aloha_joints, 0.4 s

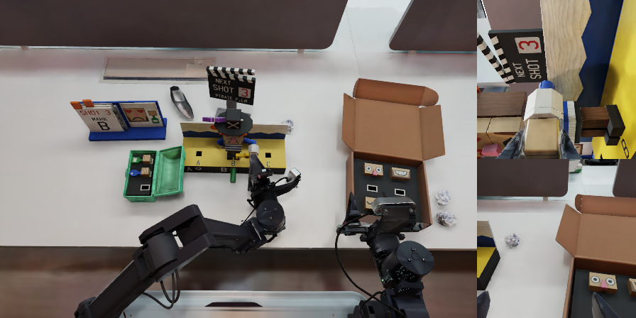R joints -2 17 16 -9 -4 1, 255 -300 197, 98 3 -21, 3 -100 -2, 71. L joints -61 136 76 70 -75 98, 387 -52 116, 97 23 0, 0 0 -100, 20. Camera -2 -3 876, 46 -1 -89, 0 -100 1
[-1.073, 2.376, 1.324, 1.215, -1.301, 1.717, 0.23, -0.037, 0.293, 0.283, -0.165, -0.070, 0.012, 0.81]

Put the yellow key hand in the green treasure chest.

[-1.095, 2.368, 1.286, 1.275, -1.319, 1.747, 0.19, -0.037, 0.293, 0.283, -0.165, -0.070, 0.012, 0.82]
